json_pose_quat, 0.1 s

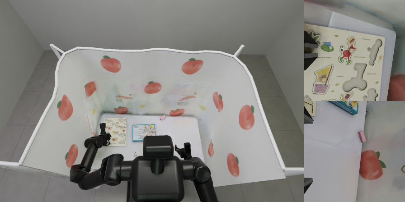R 251 -229 146, 80 12 -59, 14 -99 -1, 86. L 373 429 51, 47 6 -88, 14 -99 0, 9. Camera -112 40 1499, 51 -2 -86, -1 -100 1
{"right": {"position": [0.251, -0.229, 0.146], "rotation": [0.038, -0.890, -0.060, -0.451], "gripper": 0.086}, "left": {"position": [0.373, 0.429, 0.051], "rotation": [0.016, -0.967, -0.066, -0.245], "gripper": 0.009}}

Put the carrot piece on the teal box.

{"right": {"rotation": [0.039, -0.890, -0.061, -0.451]}, "left": {"position": [0.371, 0.409, 0.075], "rotation": [0.017, -0.967, -0.053, -0.250], "gripper": 0.005}}
